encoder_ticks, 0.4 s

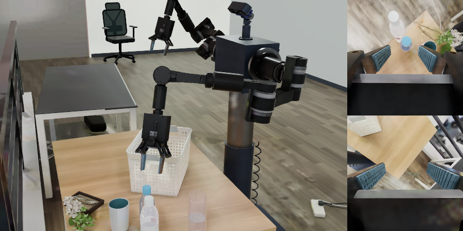R joints 52 1 -107 103 124 -19, 299 -488 518, 28 0 -96, 63 -76 18, 84. L joints -6 59 -50 105 -89 112, 624 447 278, 21 24 -95, 76 -65 0, 62. Camera 982 1682 959, -32 -88 -34, -94 34 0
2643,2061,833,3214,3458,1829,84,1975,2721,1478,3243,1037,3320,62

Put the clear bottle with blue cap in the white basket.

2643,2061,833,3214,3458,1829,84,1994,2738,1514,3251,1060,3332,61
